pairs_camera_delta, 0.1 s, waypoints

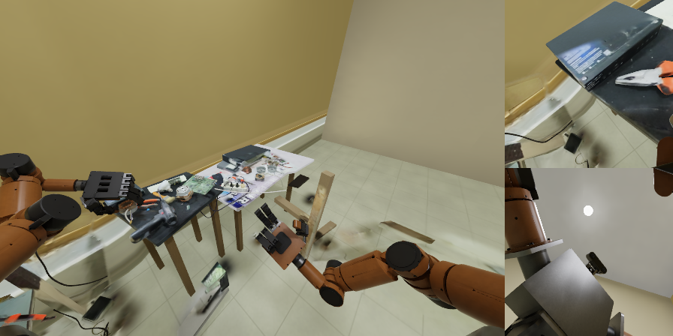R 105 188 568, 0 -60 -80, 99 13 -10, 102, tips -93 -61 159, -142 -169 148, -118 -190 145, -37 -90 42, -19 -109 35. L -622 183 798, -22 71 67, 62 -43 66, 59, tips -92 67 155, -120 145 150, -86 152 151, -36 90 43, -18 109 35. Base. Camera 657, 0 -85 -53

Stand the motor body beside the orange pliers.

R: position x=+0 y=+0 z=+0 rotation rx=+0.5 ry=+0.2 rz=-0.4 grip=-1 thumb thumb_x=+0 thumb_y=+0 thumb_z=+0 index index_x=+0 index_y=+0 index_z=+0 middle middle_x=+0 middle_y=+0 middle_z=+0 ring ring_x=+0 ring_y=+0 ring_z=+0 little little_x=+0 little_y=+0 little_z=-1 | L: position x=-1 y=+5 z=+2 rotation rx=-0.6 ry=-0.3 rz=+0.5 grip=-2 thumb thumb_x=+1 thumb_y=+0 thumb_z=+0 index index_x=+0 index_y=+0 index_z=+1 middle middle_x=+0 middle_y=+0 middle_z=+0 ring ring_x=+0 ring_y=+0 ring_z=+0 little little_x=+0 little_y=+0 little_z=-1 | base forward=+0 left=+0 turn_left=+0.0
